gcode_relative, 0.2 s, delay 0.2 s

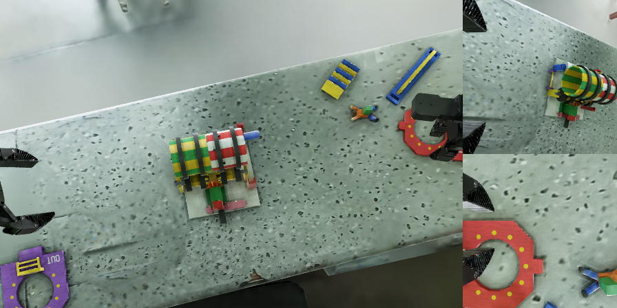R 405 -555 47, 0 0 -100, 95 -32 0, 47. L 401 301 211, 15 -56 -82, -97 -24 -1, 105. Camera 148 -13 1018, 31 -5 -95, -17 -99 0

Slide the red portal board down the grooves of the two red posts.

T1 G91 G1 X-0.1 Y-0.3 Z-4.0 A0.0 B0.0 C0.0 S45.5
T2 G91 G1 X0.0 Y0.0 Z0.0 A0.0 B0.0 C0.0 S105.2
